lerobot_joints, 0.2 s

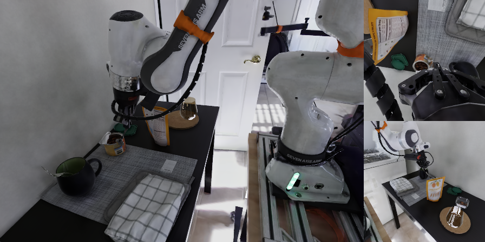R joints 79 4 -72 -142 -19 158 19, 539 60 188, 29 -12 -95, -7 99 -15, 3. Camera 183 508 534, 28 -80 -54, -95 -31 -4
{"j1.pos": 79.4, "j2.pos": 3.8, "j3.pos": -71.6, "j4.pos": -141.8, "j5.pos": -18.5, "j6.pos": 158.5, "j7.pos": 18.8, "grip.pos": 4}

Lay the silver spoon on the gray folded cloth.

{"j1.pos": 80.4, "j2.pos": 0.7, "j3.pos": -73.9, "j4.pos": -146.7, "j5.pos": -24.8, "j6.pos": 165.5, "j7.pos": 35.5, "grip.pos": 0}
